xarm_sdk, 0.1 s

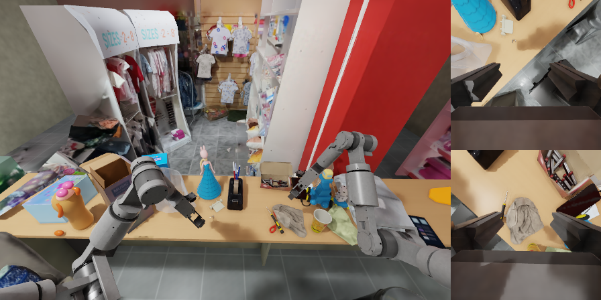R 671 -325 162, 20 18 -96, 68 -74 1, 74. L 522 116 196, 25 -23 -94, -71 -71 -1, 74. Base. Camera 101 1 814, 81 0 -58, 0 -100 0
right.set_servo_cartesian([671.4, -324.8, 162.2, 179.5, -15.6, 42.7])
right.set_gripper_position(850)
left.set_servo_cartesian([521.9, 115.9, 196.3, -179.2, -19.8, -45.4])
left.set_gripper_position(850)
base.move(0.0, 0.0, 0.0)

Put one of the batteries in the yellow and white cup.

right.set_servo_cartesian([671.5, -324.8, 162.1, 179.5, -15.6, 42.7])
left.set_servo_cartesian([521.9, 116.0, 196.2, -179.2, -19.7, -45.3])
base.move(9.5, -0.7, 0.1)
